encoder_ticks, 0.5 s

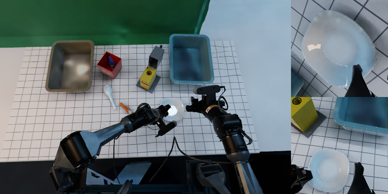R joints 3 62 -48 2 42 -2, 292 -264 207, 63 8 -77, 12 -99 0, 39. L joints -57 117 -88 3 40 89, 260 -122 60, 21 -35 -92, -47 78 -40, 39. Camera 73 -32 878, 33 -2 -94, -3 -100 1
2081,2749,1498,2067,2524,2031,39,1397,3381,1049,2080,2504,3061,39

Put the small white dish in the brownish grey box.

2081,2749,1498,2067,2524,2031,41,1396,3426,1053,2085,2445,3048,40
